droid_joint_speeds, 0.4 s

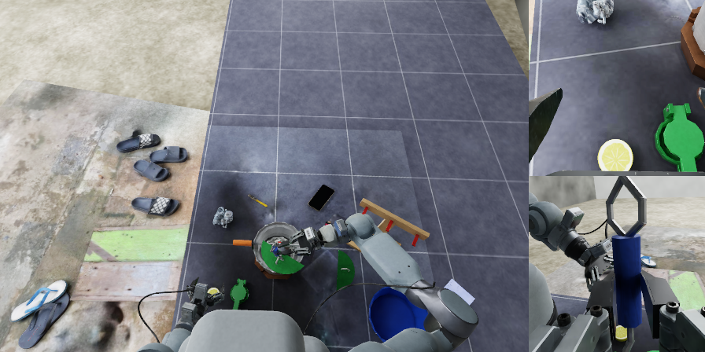R joints -22 37 -34 84 57 17 -76, 353 -46 413, -27 96 -12, 96 27 -1, 20. L joints 115 -75 -30 -122 -9 17 1, 285 205 208, 77 -14 -62, -17 -98 0, 101. Camera 73 -28 1434, 49 3 -87, 4 -100 -1

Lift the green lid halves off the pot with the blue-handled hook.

[0.02, -0.18, 0.06, 0.11, 0.07, -0.08, 0.11, 1.00, 0.00, 0.00, 0.00, 0.00, 0.00, 0.00, 0.00, 0.00]
